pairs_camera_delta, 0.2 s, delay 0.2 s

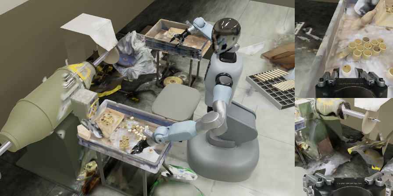R 210 -458 2747, -77 61 19, -30 -61 73, 104. L -101 353 2089, -65 45 62, 28 -61 74, 38. Camera 1629, 0 -77 -64

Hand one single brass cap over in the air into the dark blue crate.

L: position x=-2 y=+0 z=-1 rotation rx=+0.1 ry=-0.2 rz=+0.2 grip=-27
